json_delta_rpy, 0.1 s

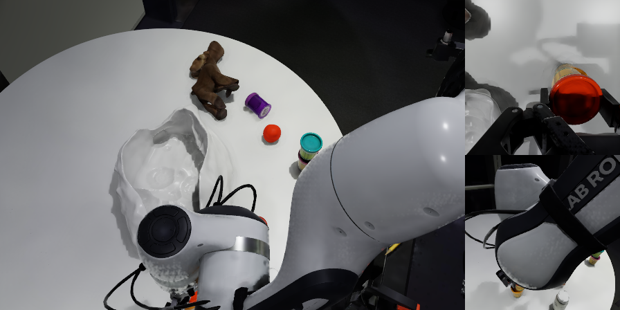R 540 276 102, -1 -2 -100, -5 100 -2, 50. Camera 391 425 972, 18 -46 -87, -93 -37 0

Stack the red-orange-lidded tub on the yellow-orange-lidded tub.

{"arm": {"position": {"x": 0.3, "y": 0.0, "z": -0.2}, "grip": 0.12}}
